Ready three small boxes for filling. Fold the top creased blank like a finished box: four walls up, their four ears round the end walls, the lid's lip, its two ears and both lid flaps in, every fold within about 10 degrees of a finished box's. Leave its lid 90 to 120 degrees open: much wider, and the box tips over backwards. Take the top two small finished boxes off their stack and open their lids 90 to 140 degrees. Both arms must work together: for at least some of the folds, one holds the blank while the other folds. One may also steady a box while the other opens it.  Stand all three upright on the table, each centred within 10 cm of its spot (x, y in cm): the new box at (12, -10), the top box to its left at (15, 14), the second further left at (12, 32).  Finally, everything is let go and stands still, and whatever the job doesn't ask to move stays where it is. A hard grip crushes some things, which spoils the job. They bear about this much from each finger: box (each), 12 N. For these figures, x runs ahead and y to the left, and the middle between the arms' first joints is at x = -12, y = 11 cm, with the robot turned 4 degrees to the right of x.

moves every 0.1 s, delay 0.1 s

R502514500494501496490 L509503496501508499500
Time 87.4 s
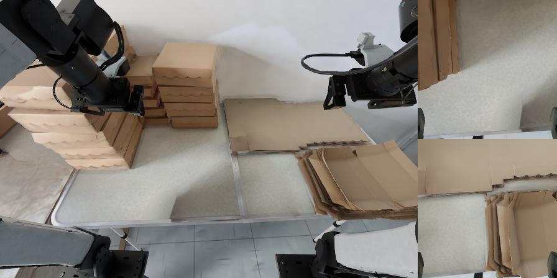C547 R581566342504588548600499495098 L445569345500590543600502496098

R505528499489502491490 L517506492502516499500
R508540499484503488484 L524507487503523498500
R510544500483504486490 L528504486504526498500
R512542501484505484485 L528503488505527497500
R513540501485506483489 L528505490505528497500
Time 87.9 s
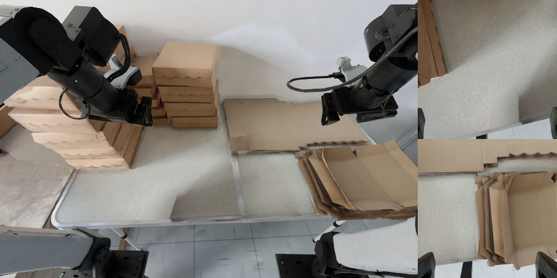C547 R582578340513594531599488495077 L451573341509590542597501476098

R514539501485506482484 L526509493505528497500
R515538501485506482489 L525509495505529497500
R514539500484506482484 L523509498506529495500
R514539500484505482489 L521509500507530493500
R514539499484505482484 L519510501507530492500
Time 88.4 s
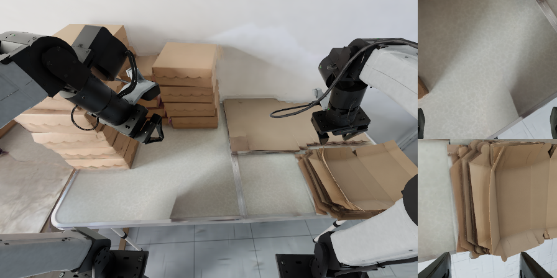C547 R585596340531595508595469497052 L459579338525589538584499446098

R514538498485505482489 L517509503507530492500
R513537498485505482484 L517510504507530491500
R513537497484504481490 L517512505507531491500
R510524497489503486495 L517515505506531491500
R508510497494502490500 L517516506506531491500
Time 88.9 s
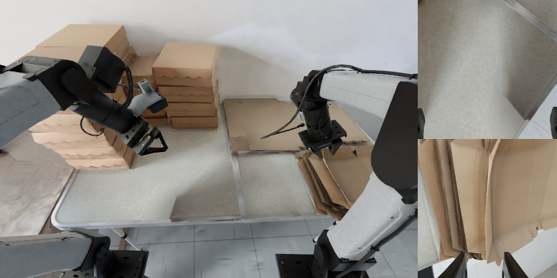C547 R588613340548587486588452503029 L463586339544585529562495422098

R506498497499501493500 L516516505506532490500
R504495497499501495500 L516516504506531490500
R503496497499500496500 L515516503506531490500
R502496496498500496500 L515516502506531490500
R502497496498500497500 L514514501506529490500
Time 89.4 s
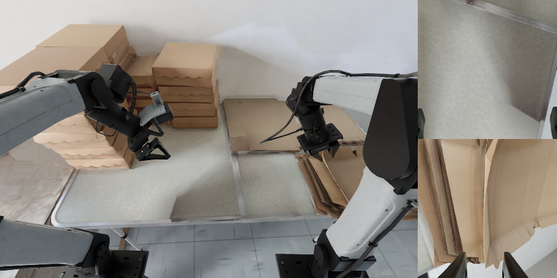C547 R590614341552584484585447502029 L467596342558580514532494405098

R501498496 L512512500505526490500
R501498497 L511508499504522491500
R500499498 L508502498503516492500
L507498498503513493500
L506496499503512493500
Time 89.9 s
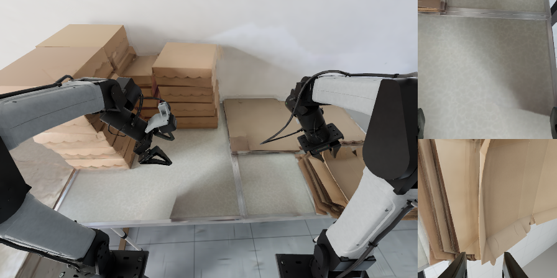C547 R590613339554582482584445503029 L470603343565576500504497400098

L506498499501512493500
L506500499500511493500
L506500498500511493500
L505497497500509494500
L504493498499506494500
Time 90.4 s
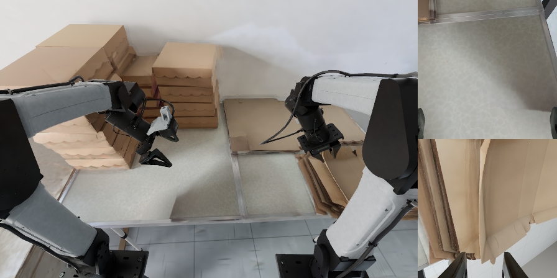C547 R590614339554582482584445503029 L471606344567574494492499400098

L503491497498503495500
L503491497498502495500
L503492496497501496500
L503492496497501496500
L502494497497500497500
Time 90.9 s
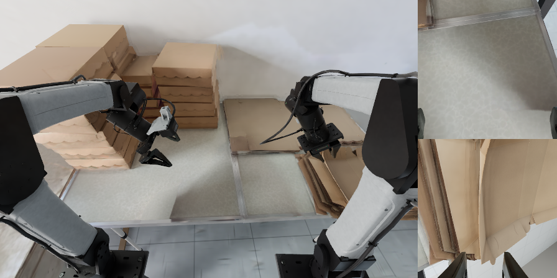C547 R590613340554582482584445503029 L472606344568573492488500401098

L501496497498500498500
L501499498
hold
hold
hold
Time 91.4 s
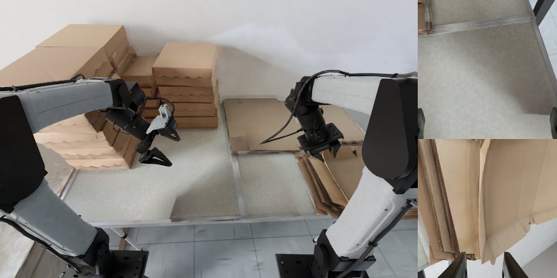C547 R590613340554582482584445503029 L472604343570571490488499401098

R507513495500498500500
R513524490
R516531486500496500500
R518526490502496500500
R517518498505496500500
R516513502506496499500
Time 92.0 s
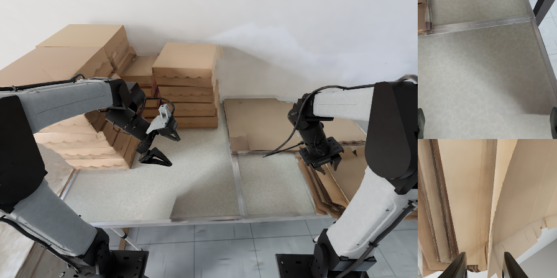C547 R593624334553582479584447507029 L472604343570571490488499401098

R514510501505497499500
R513508500504497498500
R511505500504498498500
R511504500504499498500
R510504499503499498500
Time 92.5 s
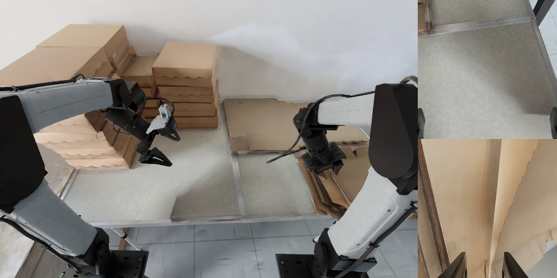C547 R596629334553583483585447508029 L472604343570571490488499401098

R510504498503499498500
R510505497
R509503497
R507500498502499499495
R506498498501499499495
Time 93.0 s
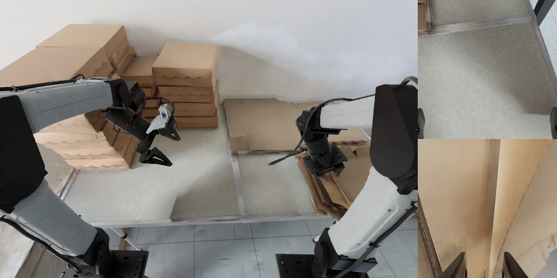C547 R598632334554583484584447507028 L472604343570571491488499401098

R505498497501499499495
R505498497501500499495
R504498497501500499495
R504497497501500499495
R503497498501500499495
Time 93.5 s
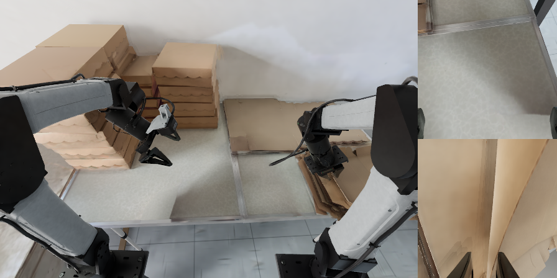C547 R599632334554583484584447507019 L472604343570571491488499401098

R502498500
R501499500
hold
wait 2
R499500500500500500495
R499500500500500500495
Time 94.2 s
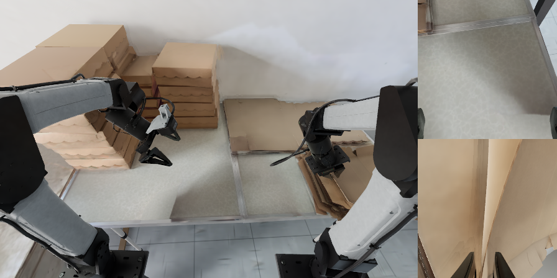C547 R600631334554583485584446507015 L472604343570571491488499401098

R500500500500500500495
R500500500500500500495
R499500500500500500495
R499500500500500500495
hold
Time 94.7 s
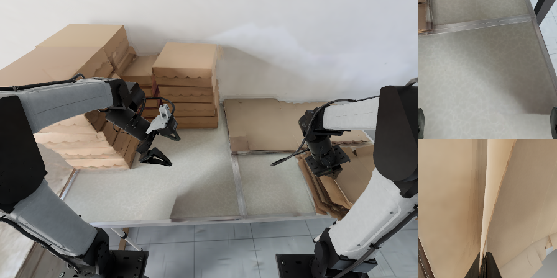C547 R600631334555582485584446507002 L472604343569571491488499401098

hold
hold
hold
R499501499500500501508
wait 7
R496482500
R493464500
R487451500
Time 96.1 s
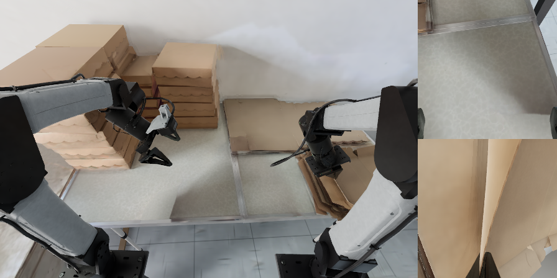C547 R600630333554583485584446507001 L472604343569571491488499401098

R482446502
R470461498499497499500
R463476493497496499500
R461486492497495499500
R461490494498494498500
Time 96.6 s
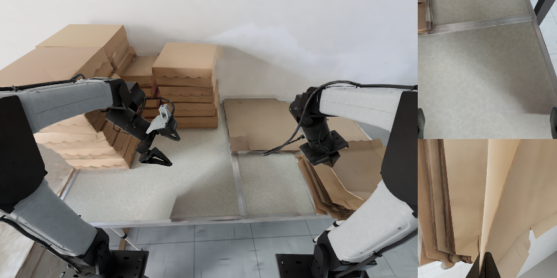C547 R589616334554583489584447512001 L472604343569571491488499401098

R461491495501492498500
R465492497502492499500
R465494495502488499500
R465498492501485499500
R474499492500488498500
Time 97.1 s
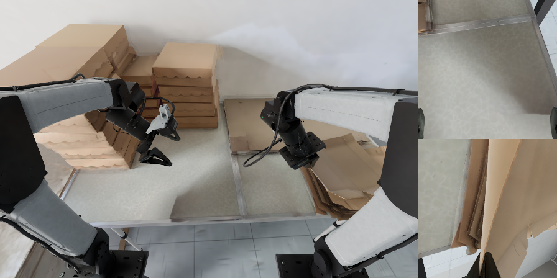C547 R573614333556583498581447526001 L472604343569571491488499401098

R473500493500487498500
R470501493501485498500
R474501493501487498500
R470501494501485499500
R468501495502485499500
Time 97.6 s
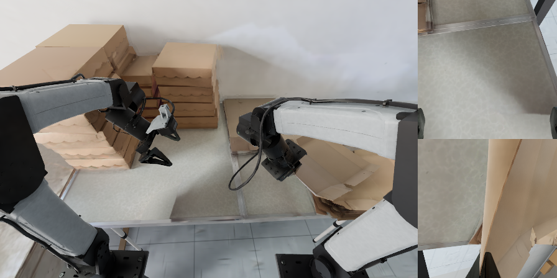C547 R560615329555583509573447544001 L472604343569571491488499401098

R473502496502487499500
R471504495502485500500
R469507494502483500500
R466508493502479500500
R466509494502477500500
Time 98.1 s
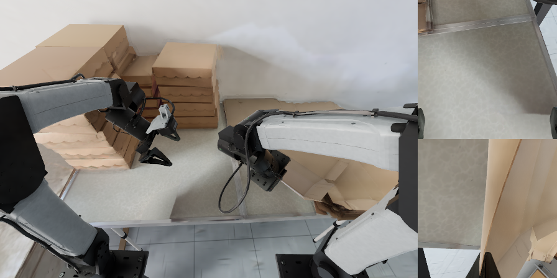C547 R548618325552583521561447559001 L472604343569571491488499401098

R470509496502476500500
R471510497503476500500
R471510497503475501500
R471511498504474501500
R471511498504474500500
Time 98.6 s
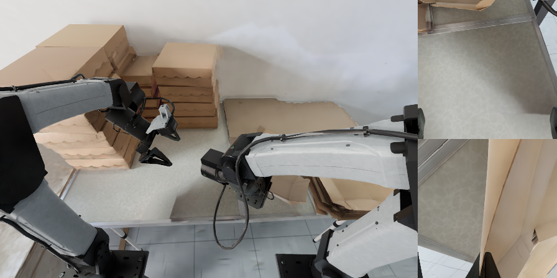C547 R537623320542584534541448575001 L472604343569571491488499401098

R470511499504473500500
R473512499504477500500
R478512499505482500500
R482510499505487501500
R485508500505491500500
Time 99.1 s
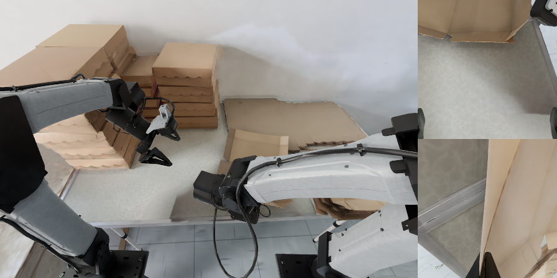C547 R528630316530584544519449584001 L472604343569571491488499401098

R489507501504493500500
R492507502504495499500
R494508501504496498500
R494508501504496498500
R494508500503496498500
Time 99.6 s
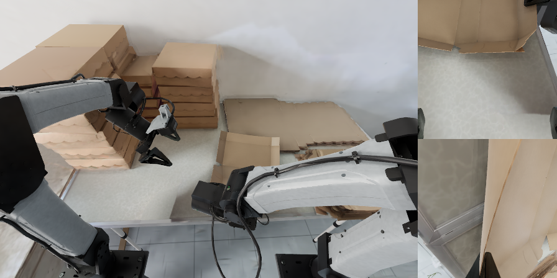C547 R526632314526584547514448585001 L472604343569571491488499401098

R495508501503497498500
R496506502503498498500
R497504503503498498500
R498502503503499498500
R498502503503499498500
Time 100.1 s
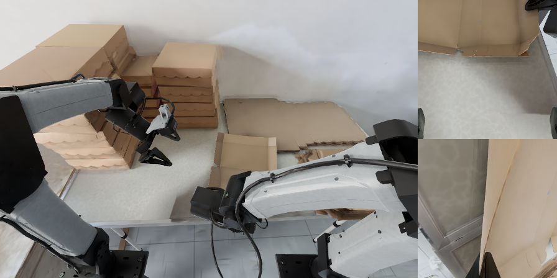C547 R525634313525584548512448585001 L472604343569571491488499401098

R498501503503499498500
R498501504503499498500
R498501504503499499500
R499500503
R499500502
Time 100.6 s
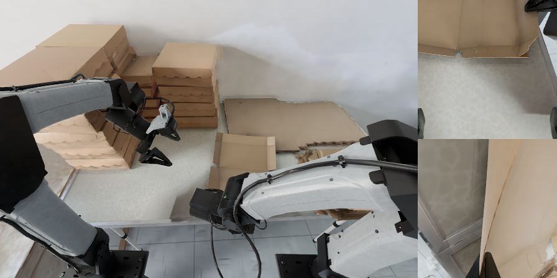C547 R524635313525583550510447584001 L472604343569571491488499401098

hold
hold
hold
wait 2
R501500500499500500514
R501500500499500500509
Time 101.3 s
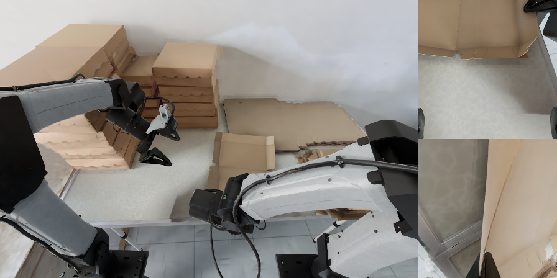C547 R524635314525582551510446583004 L472604343569571491488499401098

hold
hold
hold
hold
hold
R500500499500500500510
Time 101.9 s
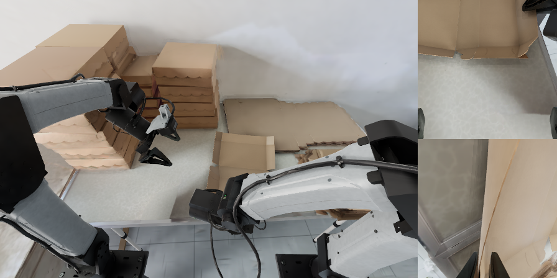C547 R524635314525582551510446583010 L472604343569571491488499401098

R500500499500500500510
R500500499500500500506
hold
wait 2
R498486494
R496472489
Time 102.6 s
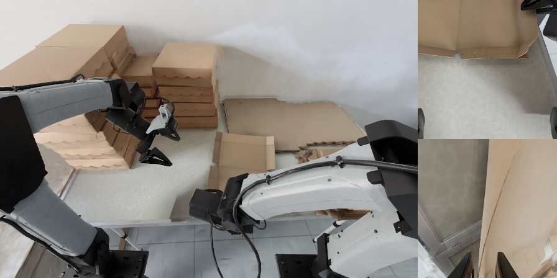C547 R524635314525582551509446584020 L472604343569571491488499401098

R494467488
R503464500501502503515
R518468510500503501515
R523473514499502500508
R526476519499500499517
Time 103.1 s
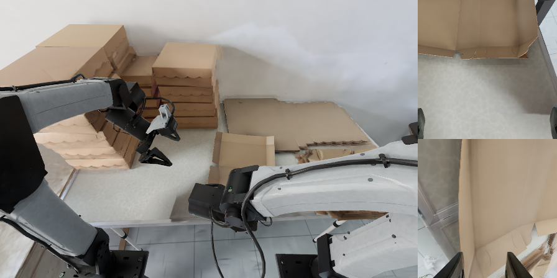C547 R526624313525582551511445583034 L472604343569571491488499401098

R527480522499497499516
R529482524499497499508
R526488521496494505506
R520494518493490513506
R515499517491488519509
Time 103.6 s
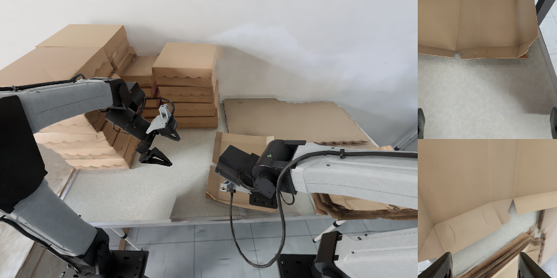C547 R540617322525584548516448584053 L472604343569571491488499401098

R509501517491486523507
R503503518492483525509
R501504518492482527506
R500502519493481528509
R498499521495481529507
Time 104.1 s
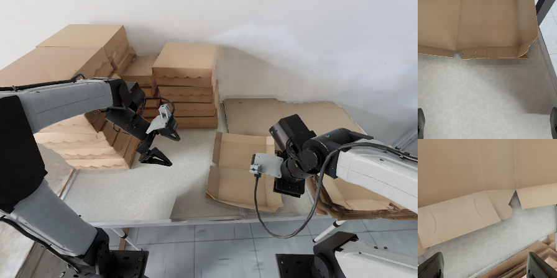C547 R553620328502593536527465590067 L472604343569571491488499401098

R498498521495480530509
R498494524497481531506
R498489526500482530509 L509510506
R499489523500483529506 L519520512
R495489516501485523500 L519522513
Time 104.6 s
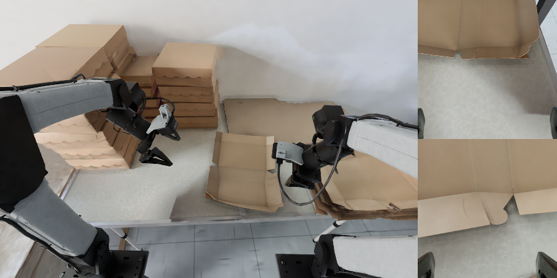C547 R560623335469592522526486595081 L473605344569571491488499401098

R497489514500487522506 L521525515
R499489511500489521506 L520522517
R501491512499491521500 L520522518
R498492507500493516500 L514516513
R495491505500494515507 L511514512
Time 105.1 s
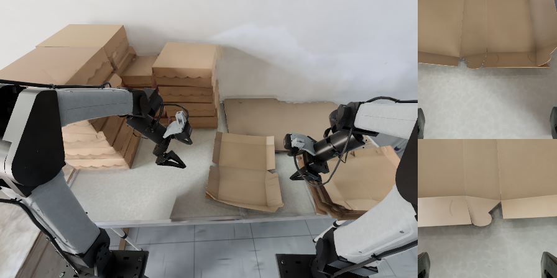C547 R564623340448584514519495598088 L481614348569571489487497401098

R496490505500495514507 L510512511
R499491508499496513500 L510513510
R499492506499497512500 L510513509
R497492505499498511500 L508511508
R497492504499498511500 L507509508
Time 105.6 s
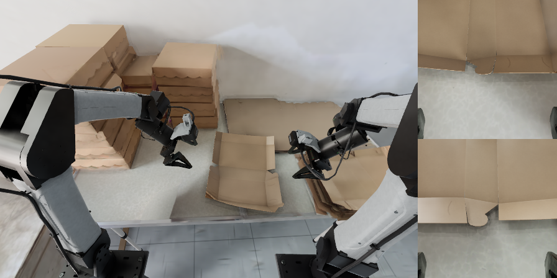C547 R566623342439579510514498599094 L485618351570571490488498401098

R498492504499499511500 L507508507
R498493504499499510500 L507508507
R498493504499499510500 L506507507
R496492503499499508500 L504505506
R495493503499500507500 L503503506
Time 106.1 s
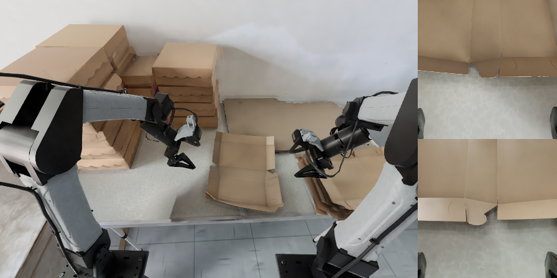C547 R567623343434575507512501599094 L487621352569571490488497401098

R494492502500500506500 L502502505
R495493502500501506500 L502502504
R495493503500501506500 L502501504
R495493503500501506500 L501501504
R496494503500501505500 L501501503
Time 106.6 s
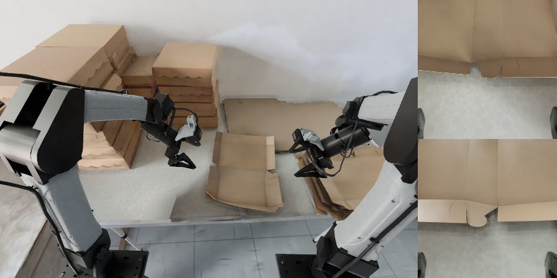C547 R566622343433574507512501599094 L487621352569571490488498401098

R497497501500501504500 L501501503
R499498500 L501500502
hold
hold
hold
